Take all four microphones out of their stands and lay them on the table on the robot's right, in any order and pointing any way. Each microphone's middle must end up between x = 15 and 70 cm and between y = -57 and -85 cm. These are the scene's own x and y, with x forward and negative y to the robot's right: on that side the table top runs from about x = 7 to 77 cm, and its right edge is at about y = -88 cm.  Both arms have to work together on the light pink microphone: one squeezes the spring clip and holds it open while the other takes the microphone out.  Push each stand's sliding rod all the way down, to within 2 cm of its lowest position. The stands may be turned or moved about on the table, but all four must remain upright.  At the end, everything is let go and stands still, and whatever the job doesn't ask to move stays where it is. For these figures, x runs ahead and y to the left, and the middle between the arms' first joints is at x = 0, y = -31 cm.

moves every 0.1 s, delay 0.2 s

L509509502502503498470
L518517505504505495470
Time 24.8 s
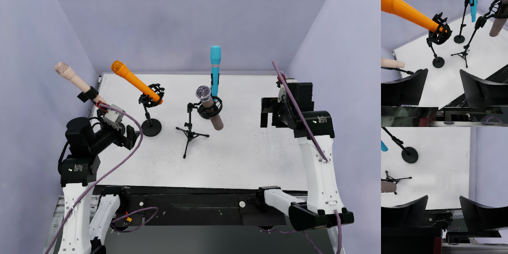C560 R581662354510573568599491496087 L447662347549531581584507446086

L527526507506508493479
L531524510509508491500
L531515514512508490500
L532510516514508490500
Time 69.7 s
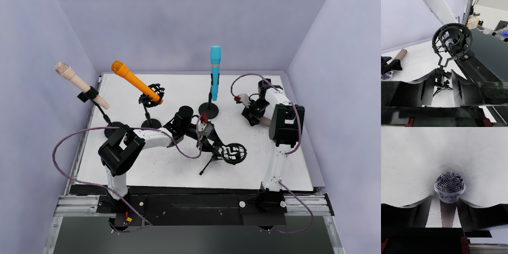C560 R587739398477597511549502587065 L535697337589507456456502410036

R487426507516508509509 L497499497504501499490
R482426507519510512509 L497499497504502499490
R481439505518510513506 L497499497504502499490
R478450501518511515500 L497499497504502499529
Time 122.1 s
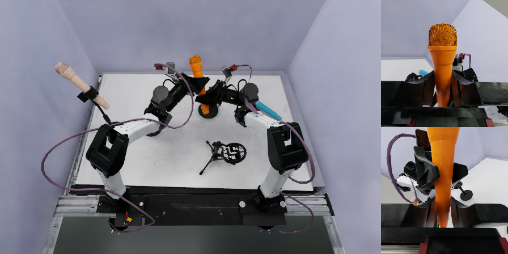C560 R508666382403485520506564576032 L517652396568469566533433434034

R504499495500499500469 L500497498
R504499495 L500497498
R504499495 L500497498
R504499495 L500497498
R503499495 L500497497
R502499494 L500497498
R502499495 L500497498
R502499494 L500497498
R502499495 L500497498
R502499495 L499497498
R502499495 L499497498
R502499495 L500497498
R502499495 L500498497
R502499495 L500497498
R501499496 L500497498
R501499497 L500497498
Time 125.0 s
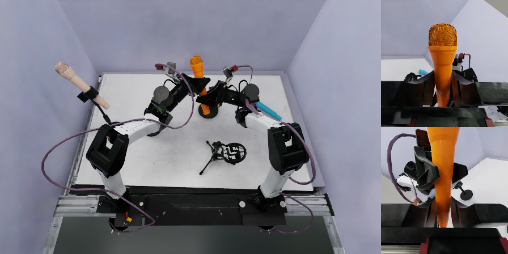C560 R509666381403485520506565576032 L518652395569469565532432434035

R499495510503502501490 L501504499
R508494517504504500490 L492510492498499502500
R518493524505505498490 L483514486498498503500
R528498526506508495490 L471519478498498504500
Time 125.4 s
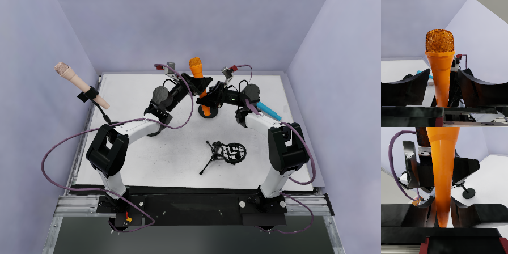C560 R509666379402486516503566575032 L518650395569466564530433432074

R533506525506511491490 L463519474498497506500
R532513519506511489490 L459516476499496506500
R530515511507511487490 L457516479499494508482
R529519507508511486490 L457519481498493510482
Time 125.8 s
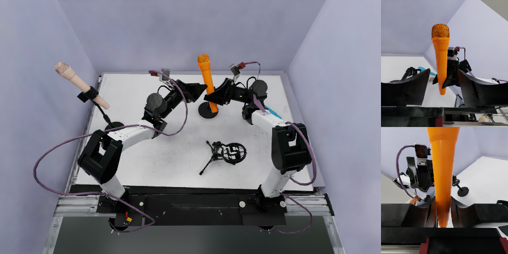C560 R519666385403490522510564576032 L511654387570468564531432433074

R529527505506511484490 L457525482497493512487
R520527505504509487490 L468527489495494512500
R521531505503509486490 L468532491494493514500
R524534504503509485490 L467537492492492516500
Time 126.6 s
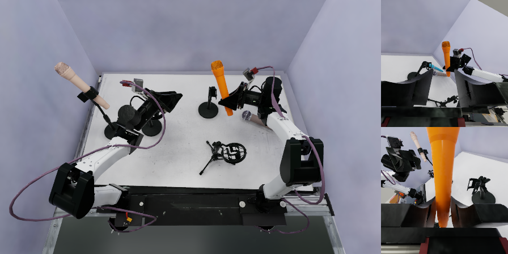C560 R535674385407509536535553578032 L487651376565472570544439434056

R533537499502508481490 L458551495490492518500
R527531499502507484490 L467544496491493515500
R529531497501505483490 L468542495492494514500
R530533494501503482490 L467547495492495514500
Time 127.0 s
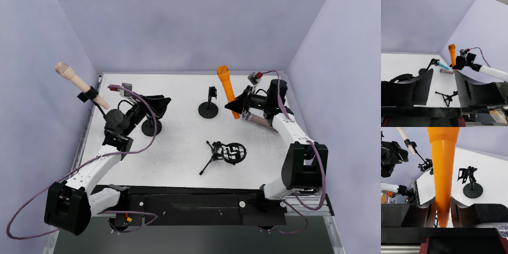C560 R543680384411519542546547576032 L476654373562477575554444438056

R536535492500503479490 L458552495491493516500
R530526495501503482490 L468546496492494513500
R530523493502501482490 L470543494493495512500
R532521492502499481490 L469545493493496512500
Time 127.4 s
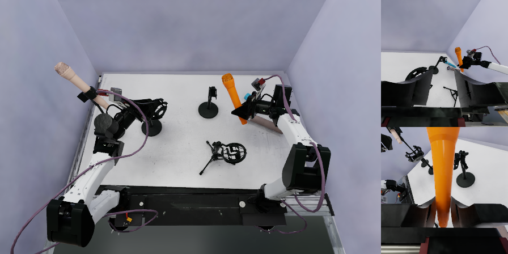C560 R552689381416531545555542572032 L465658371559482579563450441056

R537522491502499479490 L458549494492494513500
R531517494502499482490 L468543496492495511500
R530521491500497482490 L470542494493497510500
R531524489499496481490 L470543494493497510500
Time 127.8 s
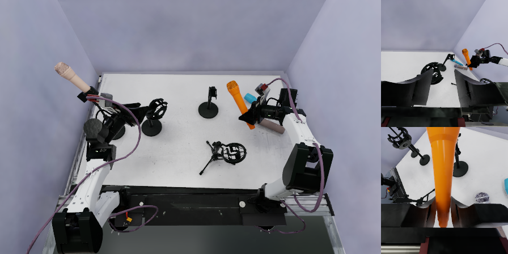C560 R561695378422542547562535571032 L453662369555486582571457445056

R537527488498496479490 L459547494493495511500
R531523491498497483490 L469540495493496508500
R531526490496496483490 L472539494494497508500
R531528490495495482490 L471539493495498508500
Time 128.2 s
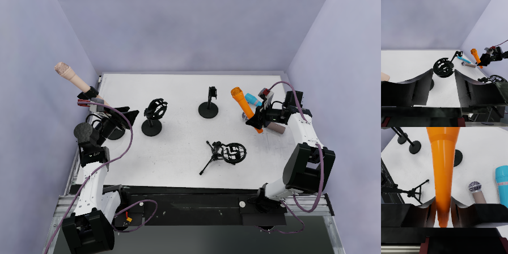C560 R569700375429553547566526571032 L442667368551490585578464449056

R536532488495494480490 L460541493496495509500
R530526490495495484490 L468536495496496507500
R530527490495494483490 L471536496496498507500
R530528489495493483490 L470536496496498508500
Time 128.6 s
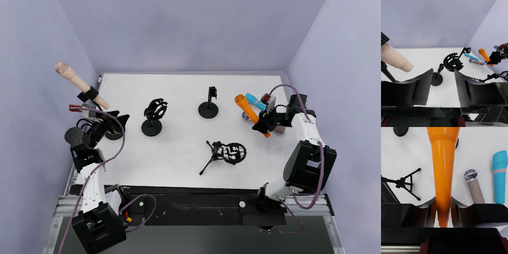C560 R578707372437563545568518571032 L431672366547493588583471453056

R535533488494493481490 L460539496497496509500
R529528489494494485490 L469535497496496506500
R528531487493493485490 L472535498497498506500
R528534485492492484490 L470534499498498507500
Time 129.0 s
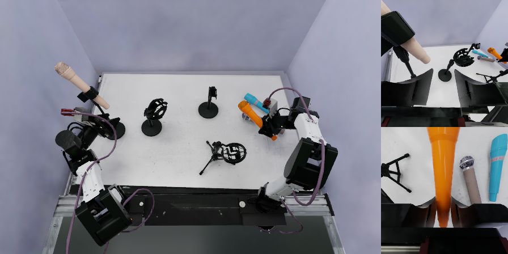C560 R586713370445572542569510572032 L420676366544496590587479456056

R531540483491492482490 L460536500498496508500
R525536483491493486490 L469532500497497506500
R520539485492493488490 L475527506498499507500
R516538489494493490490 L479521512499501509500
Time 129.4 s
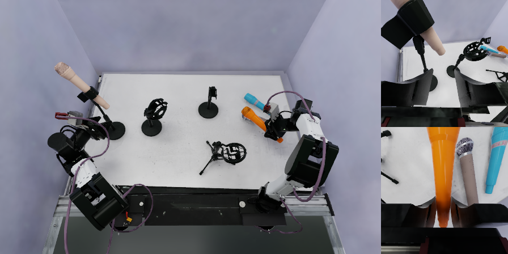C560 R594719368454580539568503574032 L410683366541499591590485459056

R515540490494494491490 L476520516499500509500
R513537490494495492490 L476520514498499507500
R512530492495495493490 L482519509498498505500
R508526494496495495490 L486519508497498503500
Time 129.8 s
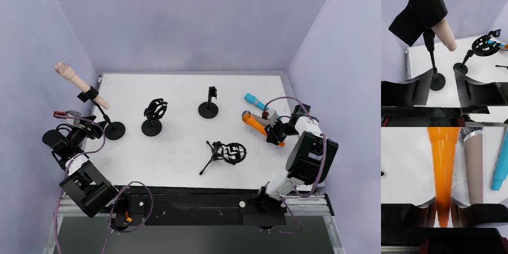C560 R598728366460584535566500575032 L404686370543501590590494458056

R506524494496496496490 L490519508496498501500
R503524493495496498490 L492518508495499500500
R502523492495496498490 L493518508495499499500
R502522492495496498490 L495519508494498498500
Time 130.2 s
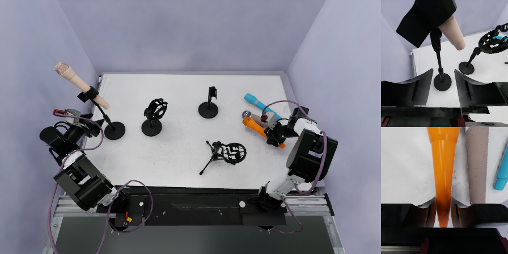C560 R600732366462586535565497576032 L400687373542502591590502457056

R501522491495496498490 L495520508494498498500
R501522491495497498490 L496521509493498497500
R501519491494497499490 L496520506494498497500
R501516491494497499490 L497520504493498496500
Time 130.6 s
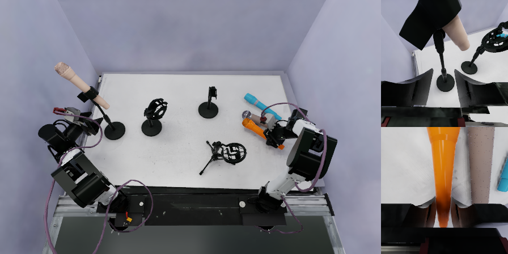C560 R600736366463586535565497576032 L399687375543503590590505457056

R501513492494497499490 L498519501493497496500
R501512492495497499490 L499518501493497495500
R501512492495497499490 L499518501493497495500
R501512491495497499490 L499517500494498495500
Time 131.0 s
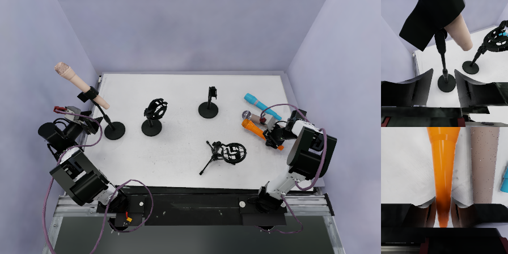C560 R600737366463586535565497576032 L398688376544503590590506456056

R500512491494497499490 L499517500494498495500
R500512490494497499490 L499517500494498495500
R500512490494496499490 L499517501494497495500
R500512490494496499490 L499517501494497495500
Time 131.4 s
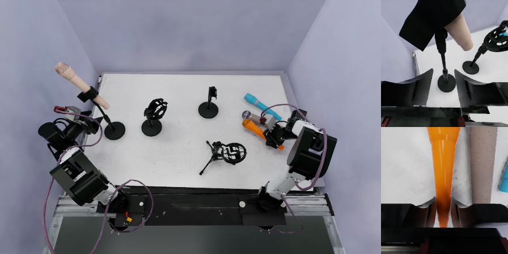C560 R601737366463586536565496576032 L398688376543503590590506457056

R500512490494496499490 L499517500494497495500
R500512490494497499490 L499517500494498495500
R500512490494497499490 L499517500494498495500
R499510491494497499490 L499517500494498495500
R499508492495497499490 L499517500494497495500
R499508492495498500490 L499517501494497495500
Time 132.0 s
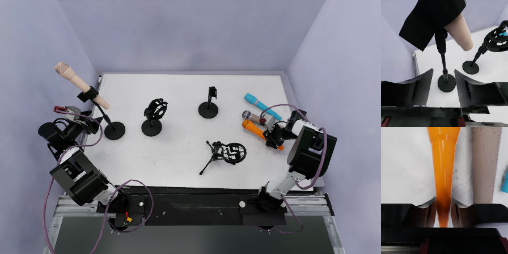C560 R601738366463586535564497577032 L398688376543503590590506457056

R499507492495498500490 L499517501494497495500
R499507492495498500490 L499517500494497495500
R499507492495498500490 L499517500494498495500
R499507492495498500490 L499517500494498495500
R499507492495498500490 L499517500494498495500
R499506493496498500490 L499517500494497495500
R500505495497498499490 L499517501494497495500
